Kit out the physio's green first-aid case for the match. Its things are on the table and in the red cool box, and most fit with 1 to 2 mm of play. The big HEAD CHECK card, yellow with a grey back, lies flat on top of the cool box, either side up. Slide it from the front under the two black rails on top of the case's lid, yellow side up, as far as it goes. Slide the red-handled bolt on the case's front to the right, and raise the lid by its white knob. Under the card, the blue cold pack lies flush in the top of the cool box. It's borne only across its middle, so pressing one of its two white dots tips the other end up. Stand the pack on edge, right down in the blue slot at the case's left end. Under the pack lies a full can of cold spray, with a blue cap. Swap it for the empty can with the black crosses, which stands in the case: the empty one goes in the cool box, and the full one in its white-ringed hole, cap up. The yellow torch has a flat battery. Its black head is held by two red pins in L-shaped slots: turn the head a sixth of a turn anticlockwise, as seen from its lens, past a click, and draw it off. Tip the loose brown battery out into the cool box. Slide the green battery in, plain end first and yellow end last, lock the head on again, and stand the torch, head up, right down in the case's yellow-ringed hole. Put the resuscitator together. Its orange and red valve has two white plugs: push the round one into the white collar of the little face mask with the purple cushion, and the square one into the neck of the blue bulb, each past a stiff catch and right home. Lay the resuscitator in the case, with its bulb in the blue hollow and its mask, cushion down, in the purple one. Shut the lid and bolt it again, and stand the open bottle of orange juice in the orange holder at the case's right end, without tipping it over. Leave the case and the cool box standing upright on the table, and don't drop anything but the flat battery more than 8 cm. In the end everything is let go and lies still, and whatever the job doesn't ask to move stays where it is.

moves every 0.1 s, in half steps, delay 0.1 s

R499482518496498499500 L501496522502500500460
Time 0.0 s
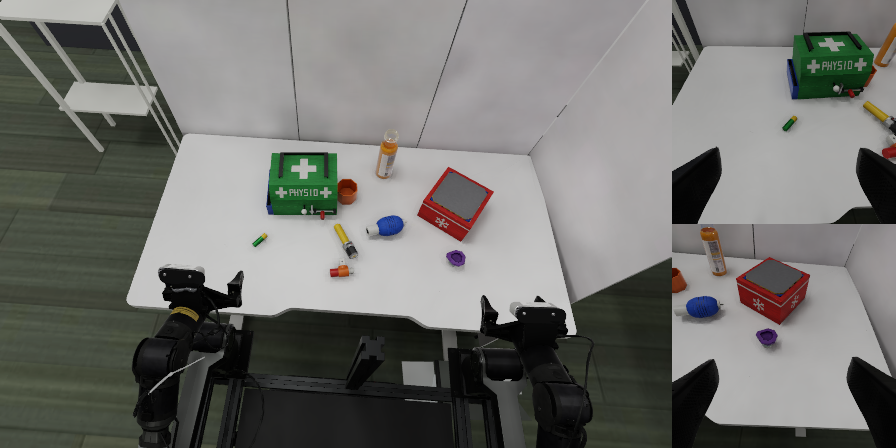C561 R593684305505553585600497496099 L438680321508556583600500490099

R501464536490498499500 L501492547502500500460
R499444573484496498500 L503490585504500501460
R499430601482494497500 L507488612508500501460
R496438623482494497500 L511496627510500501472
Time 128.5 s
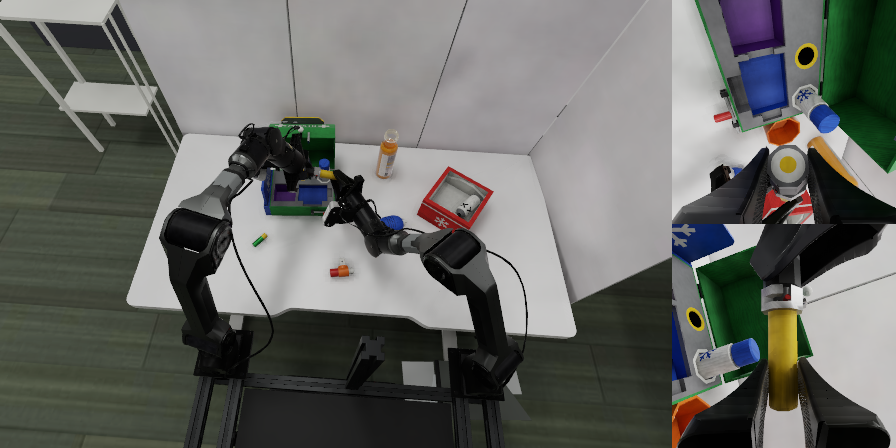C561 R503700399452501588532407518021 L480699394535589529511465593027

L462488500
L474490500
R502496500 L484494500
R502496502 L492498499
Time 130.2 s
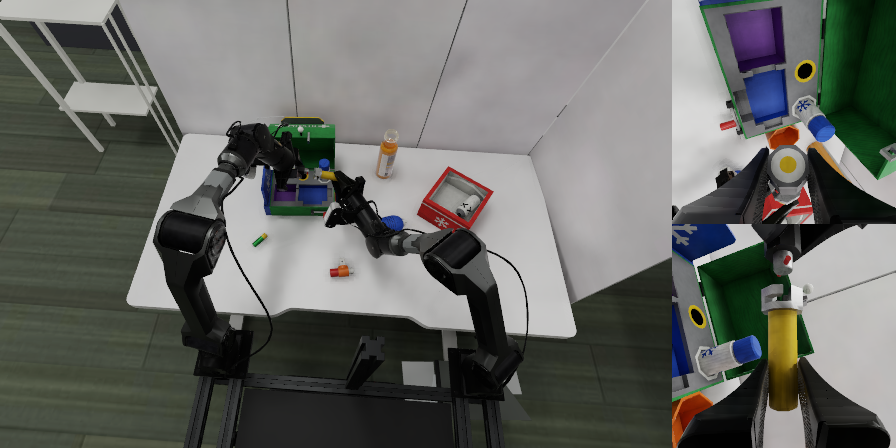C561 R504700398452502587533408520021 L475697394535589529510466593027

R554484439439484517490 L557508500515522494490
R576496439429492514490 L597514498532536491490
R590512441426500509490 L632518498544546488490
R611526450427512503490 L647524492556550492490
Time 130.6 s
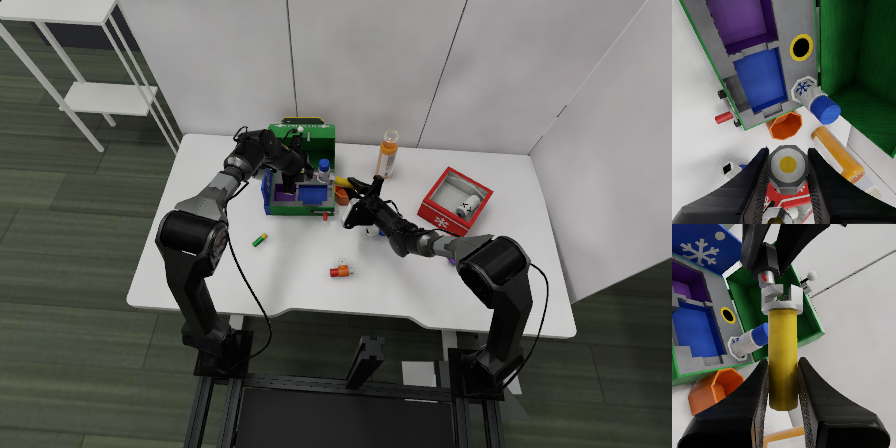C561 R514698389445524580538422549021 L484699393542585531522458588027

R624536458430522497490 L645526489565550496490
R639538474438534493490 L627540479571544511490
R650536486447544490490 L608552470577538524490
R654532495457550488490 L566564461573528541490
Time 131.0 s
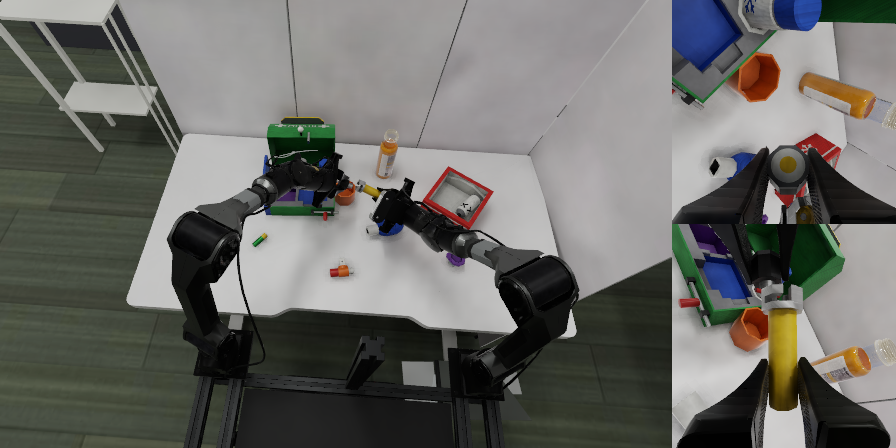C561 R534703384456552573546444569021 L507704390554572544544432558027

R654530497464552486490 L533570458571522555490
R650526498470554487490 L492568458561514566490
R646524498472556488490 L466566456555510575490
R644516499478556487490 L440562455545508580490
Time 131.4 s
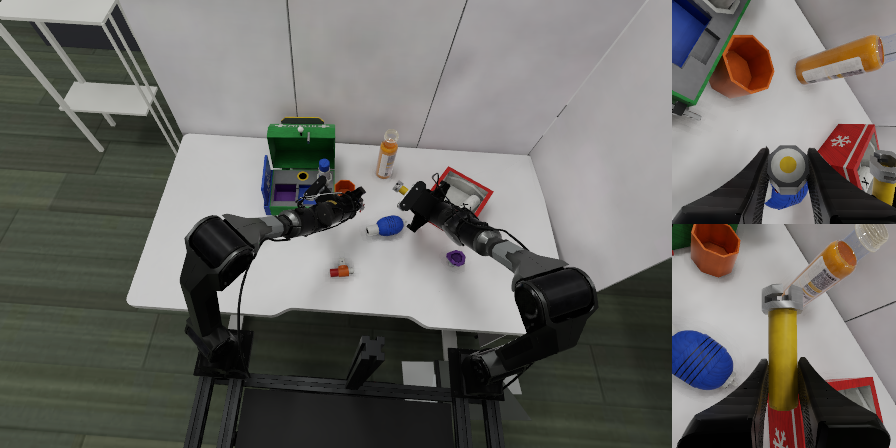C561 R560709383480569570563454563021 L513713383543566562570432524027

R641510501482558485490 L430554453540508581490
R641502507490558484490 L418544453534508584490
R642496511496560483490 L412536452530508585490
R614508511500550484490 L413530457524506581490
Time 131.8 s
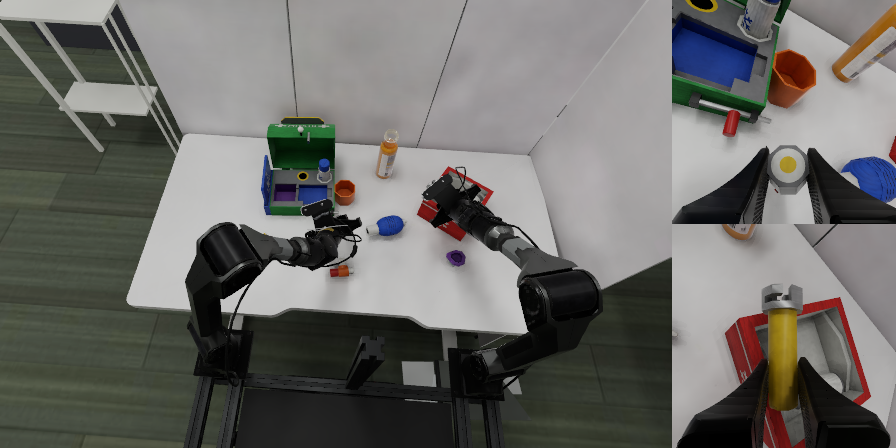C561 R583710383507575565577454545021 L502720374518565574594466507027

R585524511500538486490 L417526459521506576490
R549524511496510475490 L445530476515504551490
R526516512491488464490 L469534489510502528490
R516498517484464443490 L488532498506500511490
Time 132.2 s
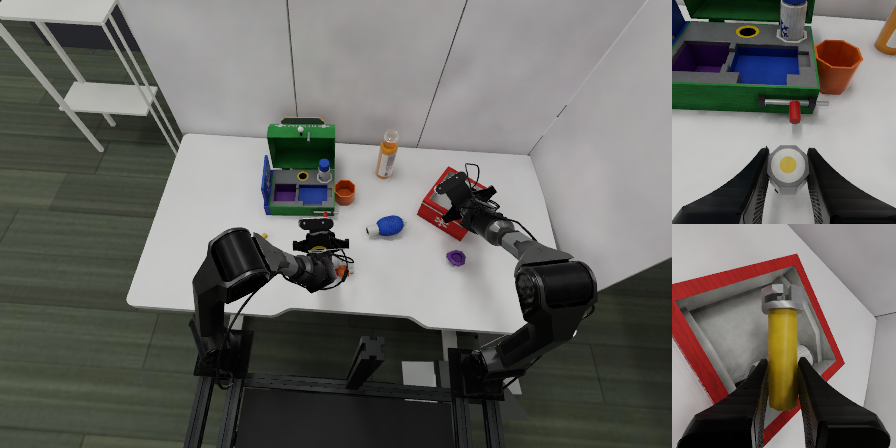C561 R594713385523574563579448532021 L491724368498561579600501502027

R513488518478452428490 L498528500505500505490
R511482522476442419490 L502524502506502503490
R509482522474440415490 L502522502
R509482522474440415490 L502522502
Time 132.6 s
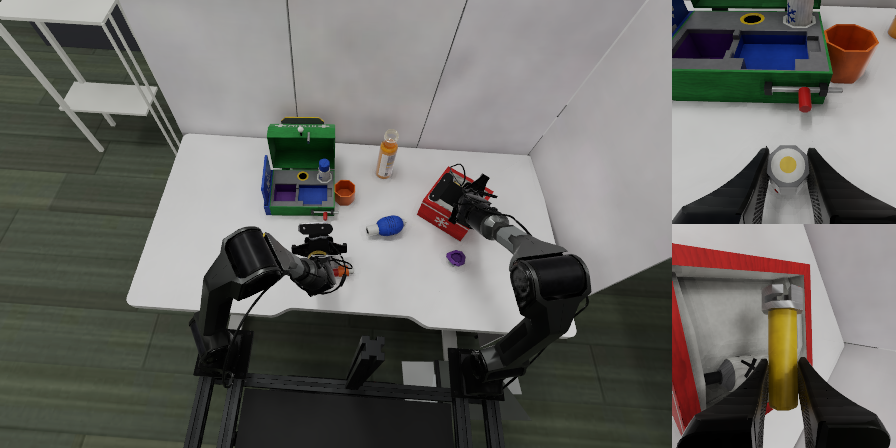C561 R596710389530571564545430556021 L490728367496561579600503503027

R511480520474440415490 L500522502
R511480520474442415490 L499516504
R511478522475442413490 L499508504
R511478522475442413490 L499502504
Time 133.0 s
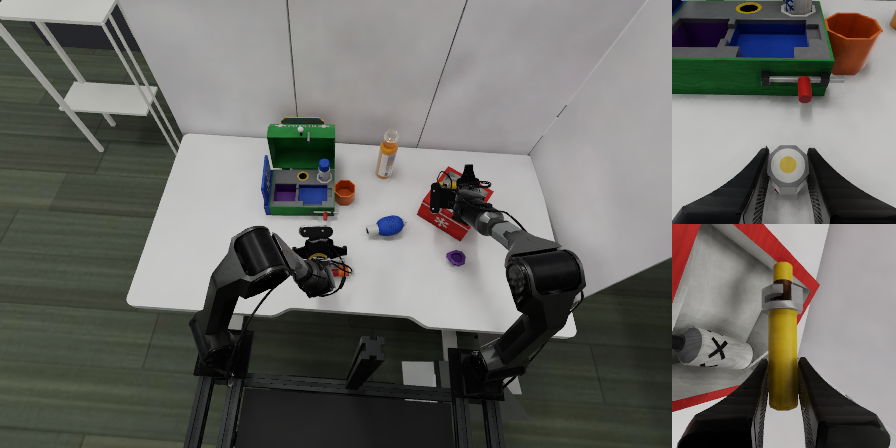C561 R596706394536564568490430571021 L490732367496560580600503502027

R511478524475442413490
R510484516483462439490
R509490507491480464490
R508494501496496483490
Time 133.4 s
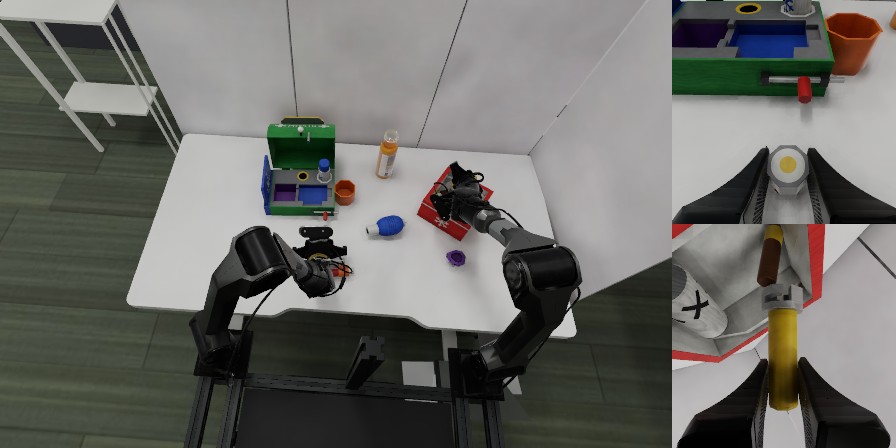C561 R595703399538558572447450568021 L490732368496560580600503502027

R508498499498500490490
R509498497497502491490
R509498497497502493490
R507498497499504494490
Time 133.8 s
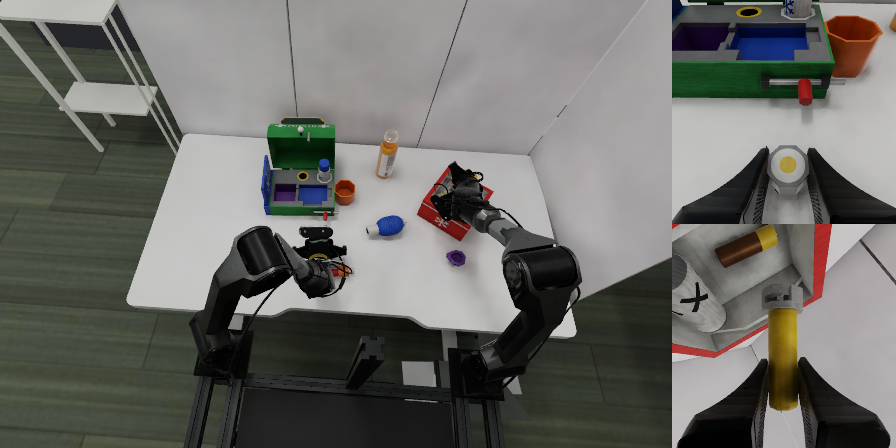C561 R595702399539557573443453567021 L490732368496559581600504502027

R504500499
hold
hold
hold
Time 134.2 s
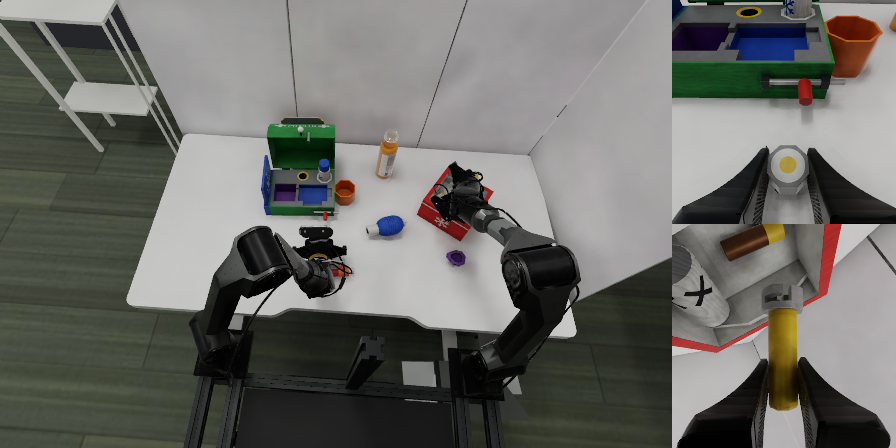C561 R596702399541556572443455568021 L490732368496559581600504502027

hold
L500500498500500500518
L500500498500500500518
L500500500500498500514
hold
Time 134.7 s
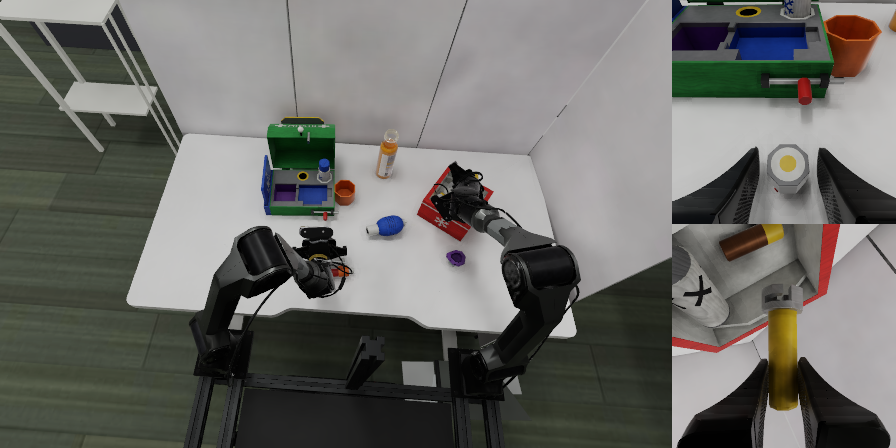C561 R596702399541556572443454568021 L490732368496559581600504502042

hold
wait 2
R500486500 L502492488
R500474500 L504484476
R496442499500498502490 L504472460
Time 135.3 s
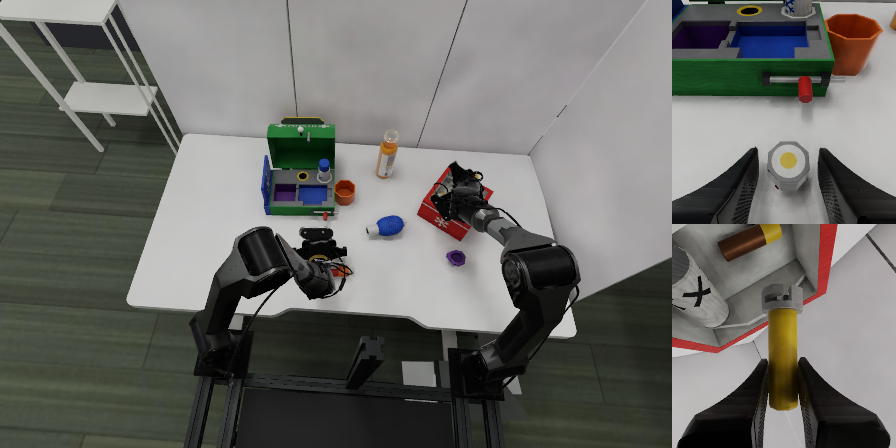C561 R596702399541557571444454569021 L490732367495559581600504503043

R494412497 L500460449500500500500
R451438505506494525490 L518440476495508493500
R409480513511492548490 L537426510492514485500
R378518518512490567490 L574440544485530476500
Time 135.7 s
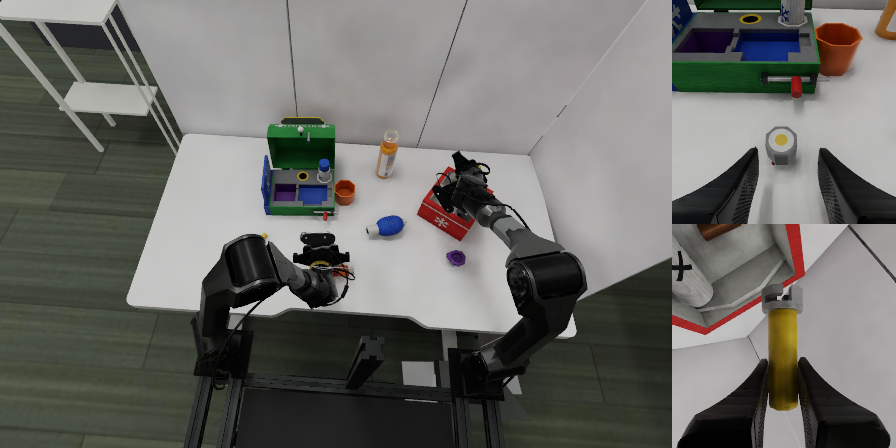C561 R595693399539558571446452569021 L491726361496559581600503502043

R361528524513490577490 L605458566481542467500
R357532523510492580490 L611466571478554468500
R355530521508494582490 L605464568480564473500
R356520517506496584490 L568466557478568487500
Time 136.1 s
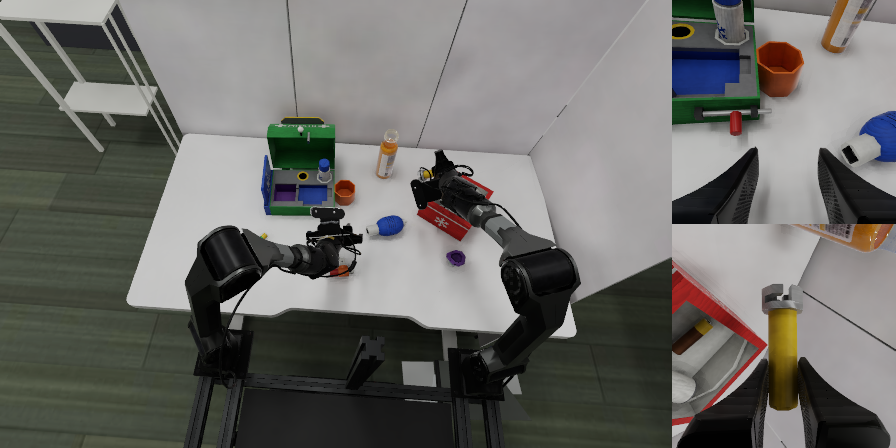C561 R573699402511565575470430565021 L506719372523566571597486481043

R354512516503496585490 L538468546476572498500
R356502513499498585490 L484482528473568516500
R357496511497498587490 L443492514471566530500
R359488509495498586490 L399506499467554542500
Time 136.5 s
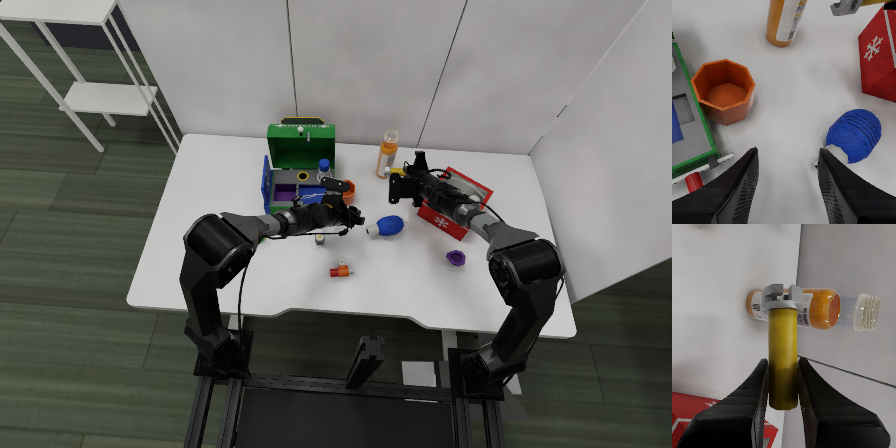C561 R551705404483563575504424565021 L512717381546575548584480451043

R361482507493498588490 L370510491466546550500
R366474506491496588490 L355510482466534550500
R368468502489494587490 L346506477468526552500
R374462501487494587490 L344498473468518550500
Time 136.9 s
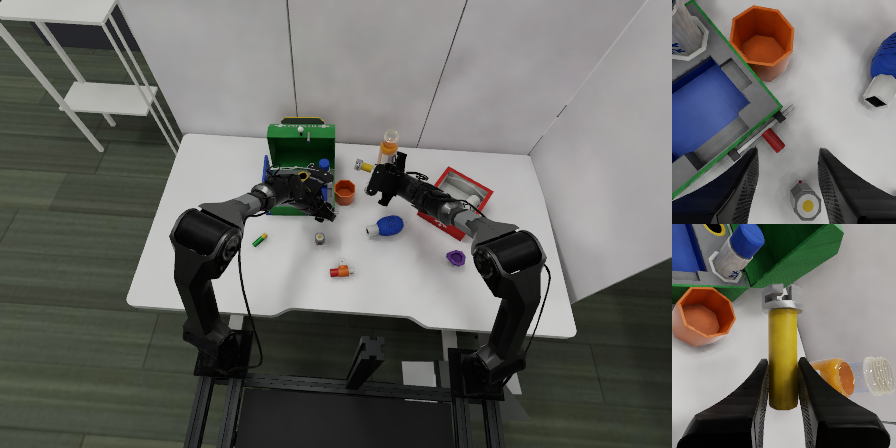C561 R532706406460556573534435568021 L496720381536590524575488435043

R379458500485494587490 L343490470470512550500
R383452497483492584490 L341484468470506550500
R389448496481490584490 L342480464470502550500
R396444492481488584490 L372510467476500541500
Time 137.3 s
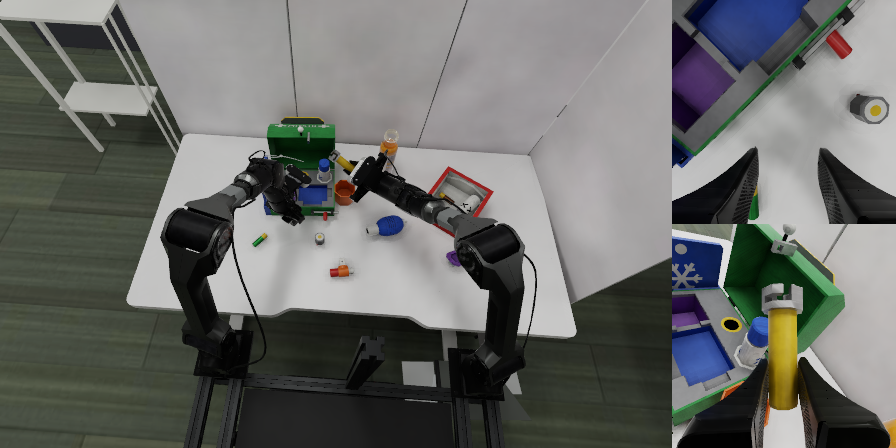C561 R512704406438540568557463573021 L472721377511599506571496429043

R402442491479486584490 L403540471481498532500
R409440488479484584490 L442554481489498519500
R415440487479482584490 L468560485493498509500
R427442485480480578490 L483538491
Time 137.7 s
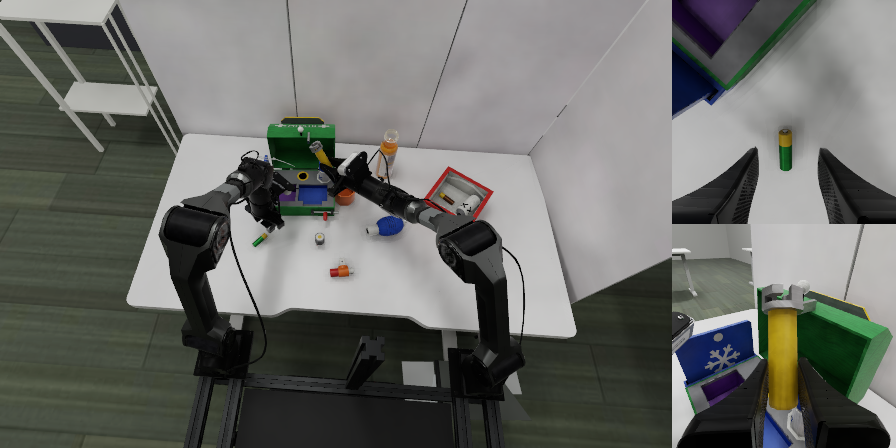C561 R492699405421515560561506579021 L455727372492600495571502429043

R438444483481480572490 L489518494
R456450485487484557490 L491506495
R470456487493486544490 L491502495
R485464492500492528490 L491502495
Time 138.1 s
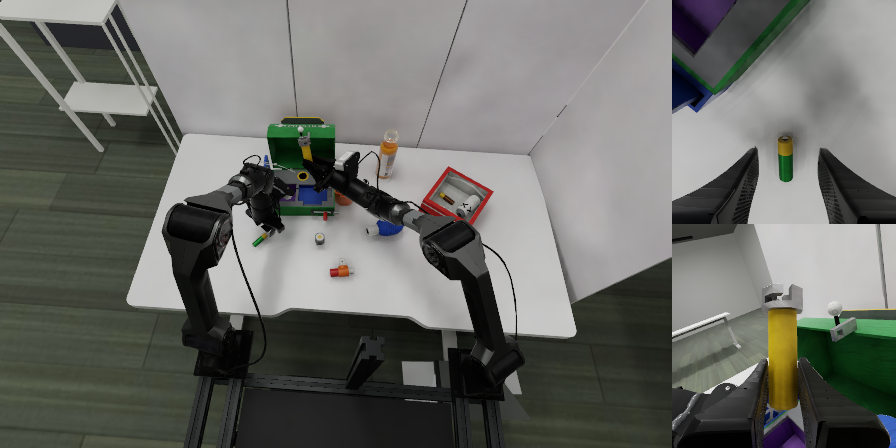C561 R481694403416495554549534580021 L454730372492600495570502429043

R495470493504496517490 L491502495
R499474494507498509490 L493500495
R501476494507498507490 L495500495
R501476494507498507490 L497500495
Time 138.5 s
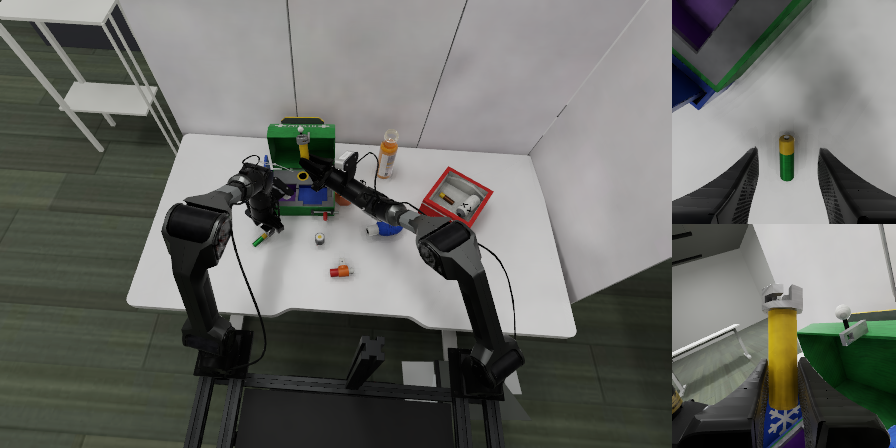C561 R479693403416489552544541580021 L454731372492600495571502430043

R501478494507498507490 L497500495
R501482496505498505490
R501486496506498503490
R500492498
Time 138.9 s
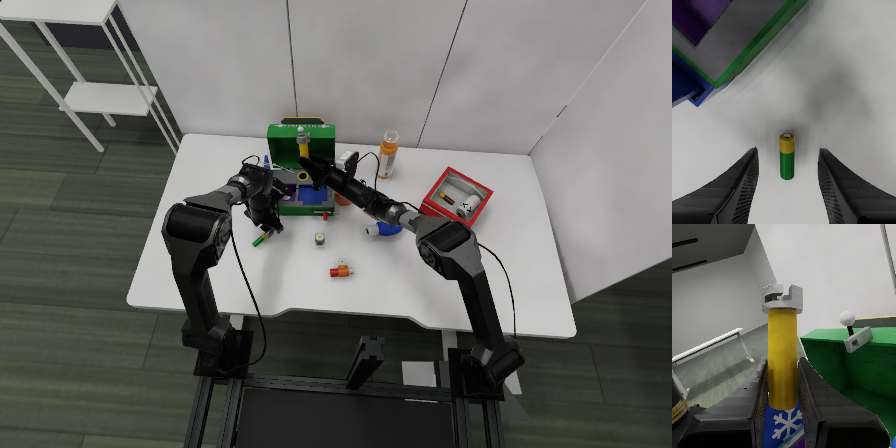C561 R479691402415486552543541581021 L453731372492600494571502430043

R500496500
hold
hold
hold
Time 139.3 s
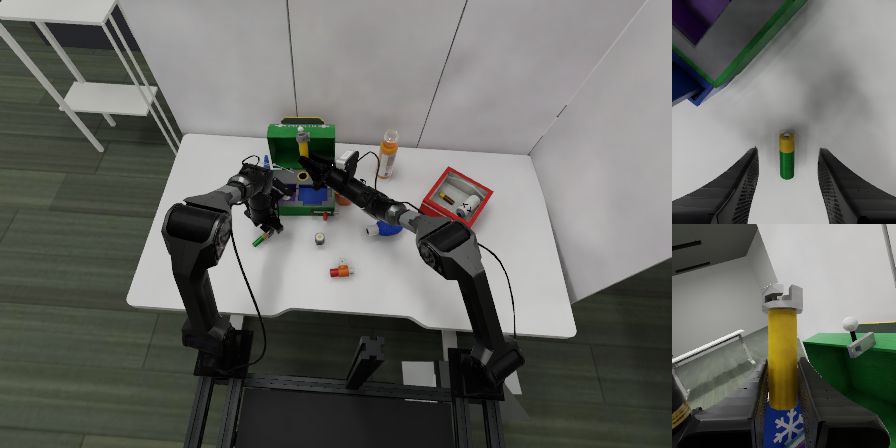C561 R479690402415485551542540582021 L453731372492599494571502430043

hold
L500508500500502500487
L500516500500502500487
L498530500500502500493
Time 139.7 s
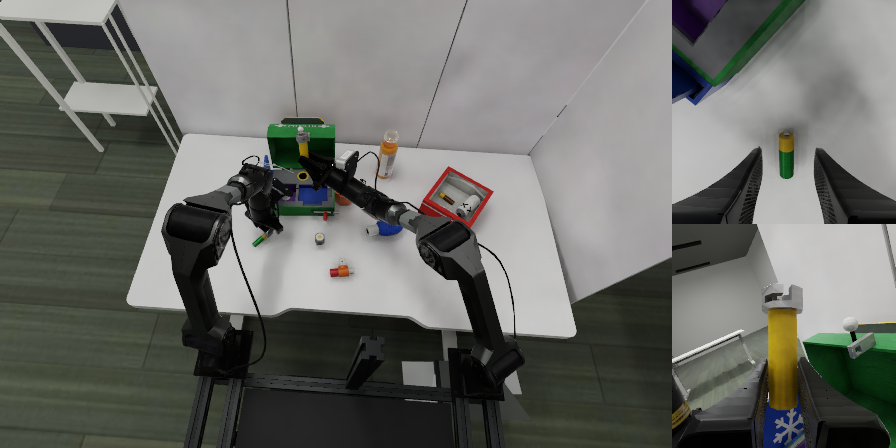C561 R479690402415485551542540582021 L453731371492599494571501430034

L498542502
L497544504
L499540504
L499530506
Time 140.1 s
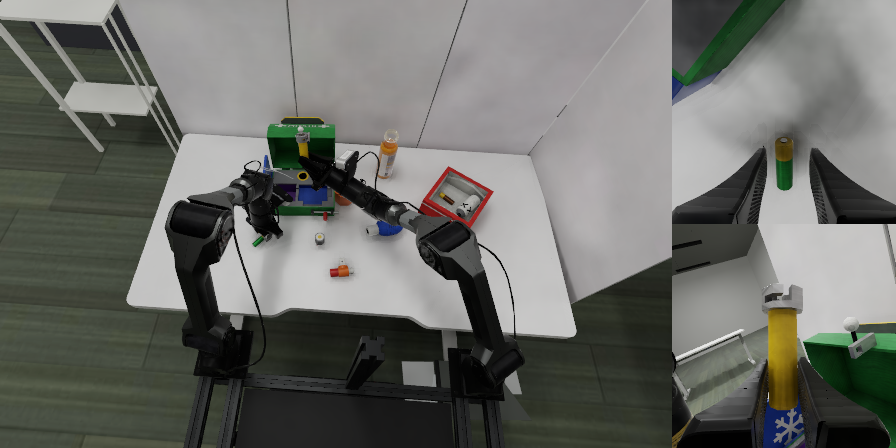C561 R478690402415485551542540582021 L452737370491599492571501430031

L499526506
L501518506
L501512506
L501506506
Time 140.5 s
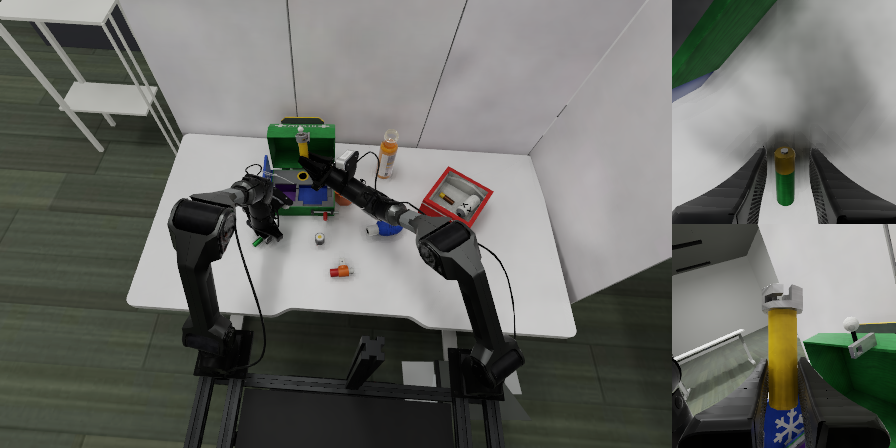C561 R478690402415485551542540582021 L452740370491599492571501429031

L501504506
L501504506
L501504506
L501504504
L502502502
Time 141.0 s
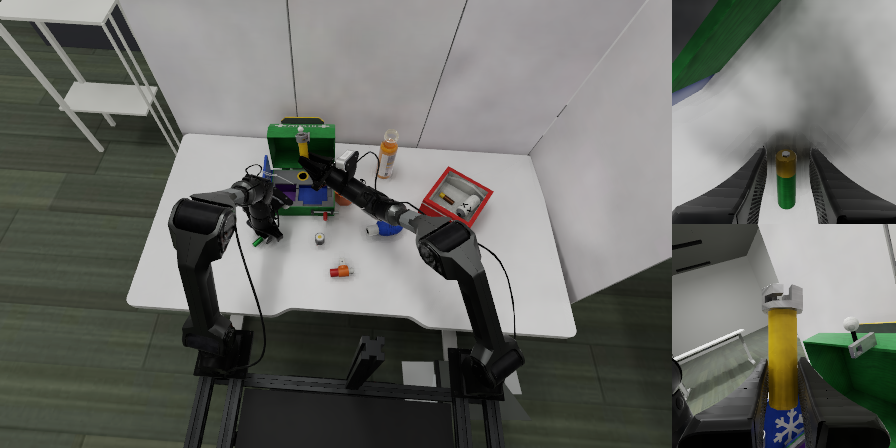C561 R478690402415485551542540582021 L452740370491599493571501430031

hold
hold
hold
L500500500498500502469
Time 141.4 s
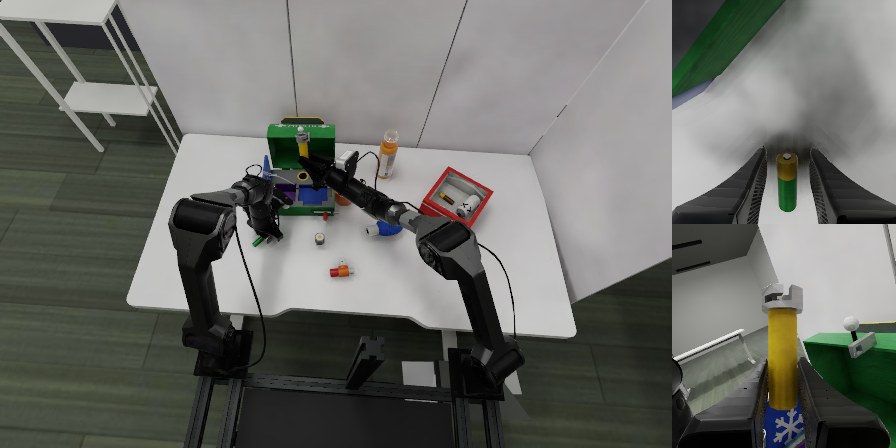C561 R478690402415485551542540582021 L452740371492599494571501430031

L500500500498500502469
L500500500500500500484
L502500502500500500487
L500500502500500500487
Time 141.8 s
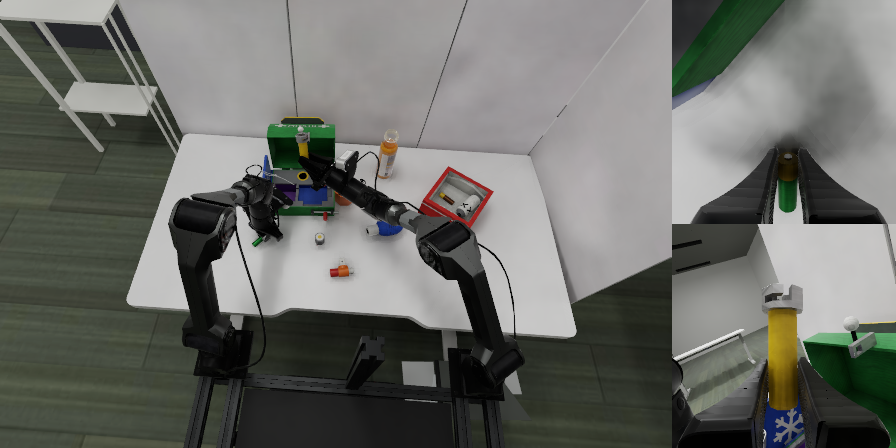C561 R478690402415485551542540582021 L452741371491599493571501429014

L500500500500500500487
L500488502
L500474502
L499450496
L497428491
L497396481505498497490
L496378473507496495490
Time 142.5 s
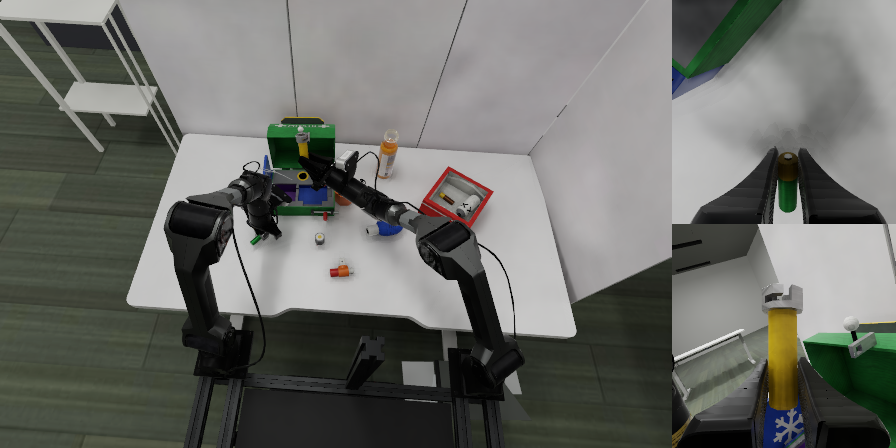C561 R478690402415485551542540582021 L452734369491599493571502429014

L507368495515492484490
L519366521520488475490
L530368545525486467490
L536368556527484466490
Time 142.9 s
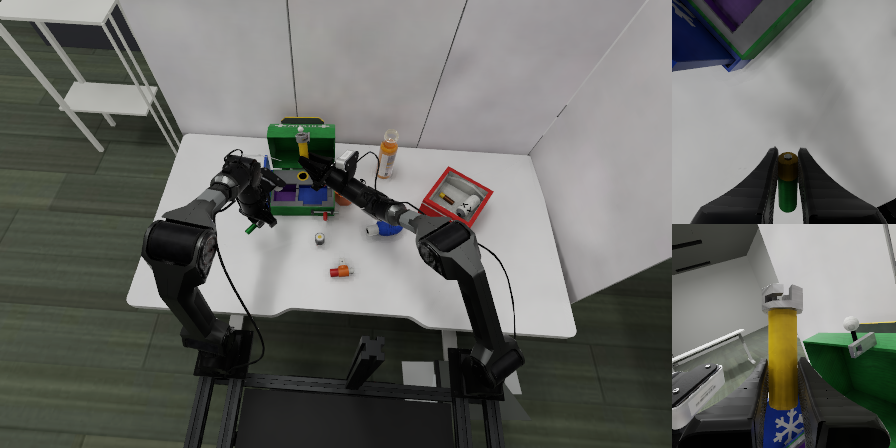C561 R478690402415485551542540582021 L452714371498600501574502433014

L539370561530484464490
L541374563530484462490
L544376567530484460490
L548378572530484460490
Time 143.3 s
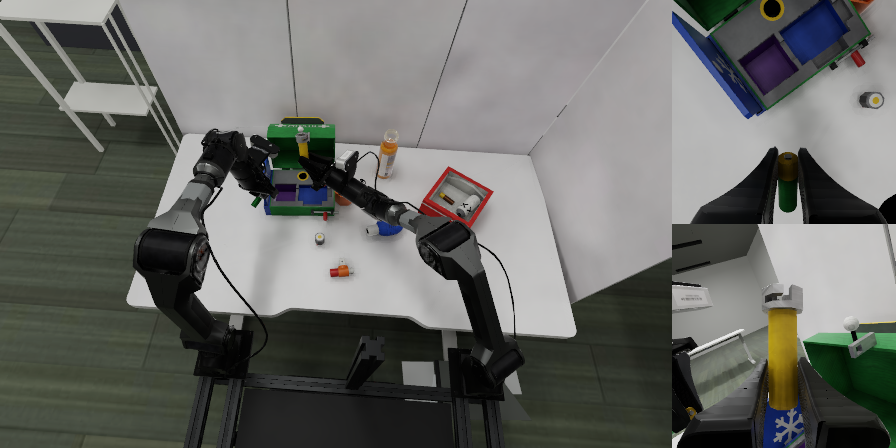C561 R478690402415485551542540582021 L457694382516597517580497440014

L551380576532482460490
L555386581531482458490
L558396588531480458490
L561398594531480456490
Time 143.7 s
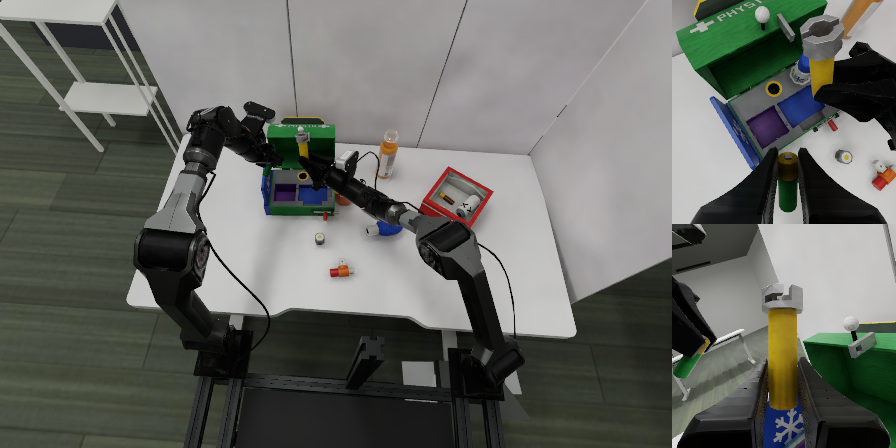C561 R478690402415485551542540582021 L465676395533588535584490447014

L564402599533480454490
L566404601533480454490
L565428591531480456490
L565450579528482460490
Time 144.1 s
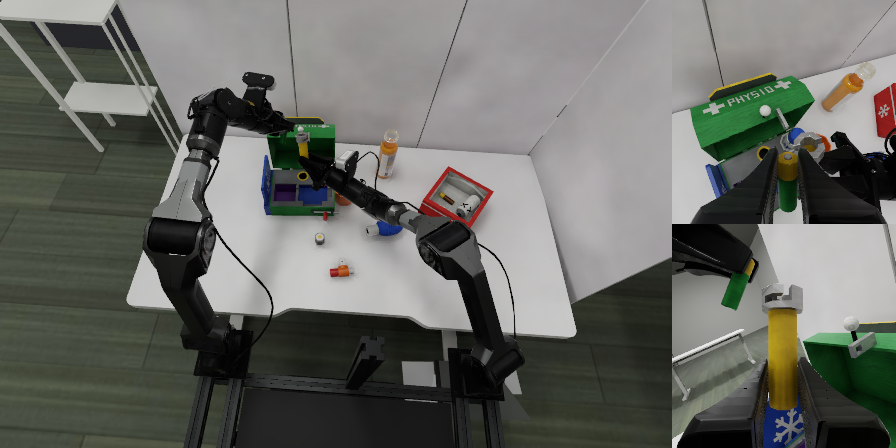C561 R478690402415485551542540582021 L473663411545572553586479454014

L548482544518488472490
L528506512511494483490
L515510496505498491490
L509496493505500495490
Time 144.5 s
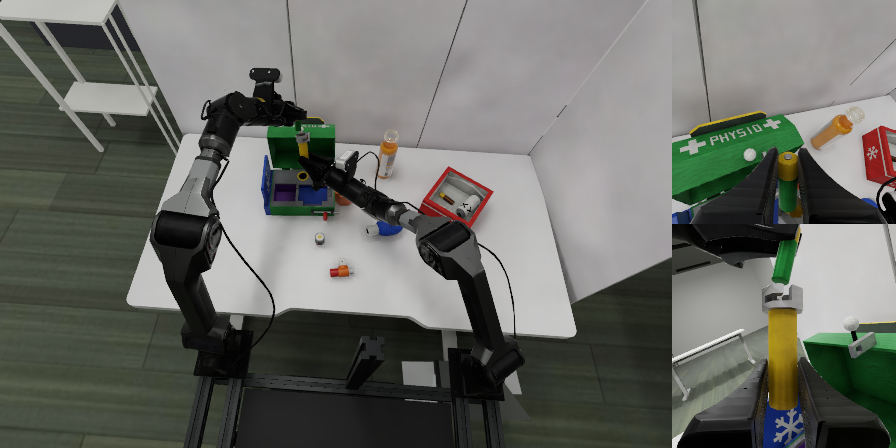C561 R478690402415485551542540582021 L478664418550562561586472458014

L509478495507500495490
R500496498 L509474493507500497490
R500496498 L509474493507500497490
R502496500 L507476495507500497490
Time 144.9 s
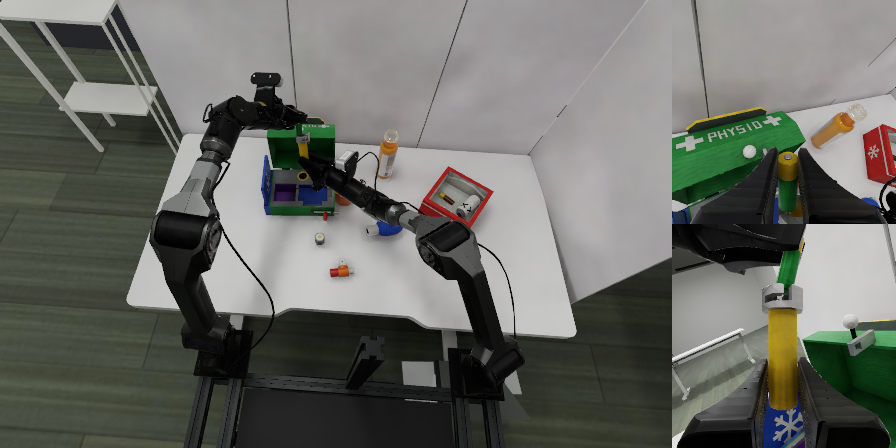C561 R478690402415485551542540582021 L479665418550562561586471458014

R502496500 L505480497
R500496498 L502488498
R500496498 L502496498
hold
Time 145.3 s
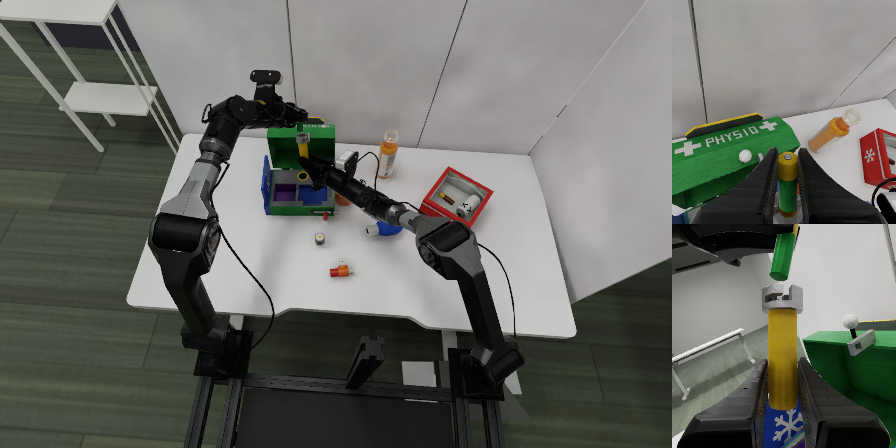C561 R478690402415485551542540582021 L479662418551559562586471457014

hold
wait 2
L500504498
L503508496
L503510496498502500490
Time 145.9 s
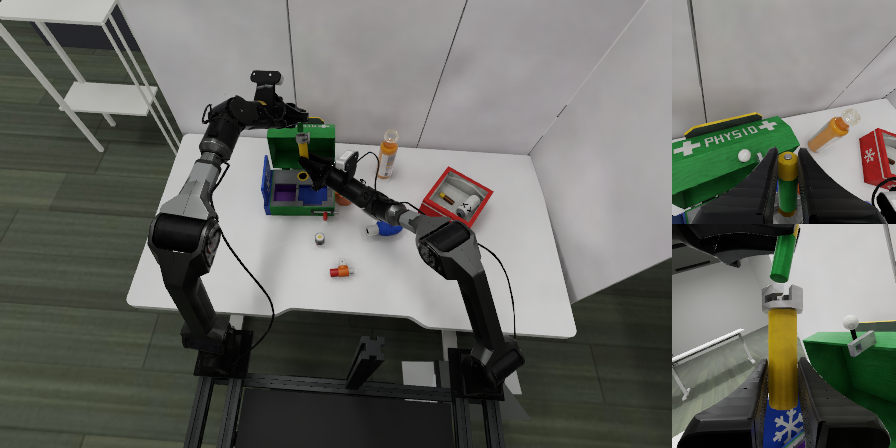C561 R478690402415485551542540582021 L480663417551559562586471457014

L503512496
L502510498
L500512498
L500508500
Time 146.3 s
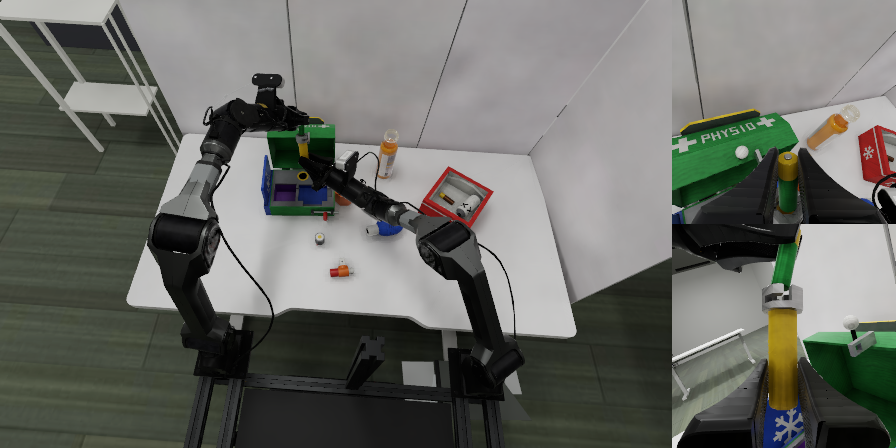C561 R478690402415485551542540582021 L480664417552560561585471457014

L502506502
L501504504
L501504504
L502504502502500498490
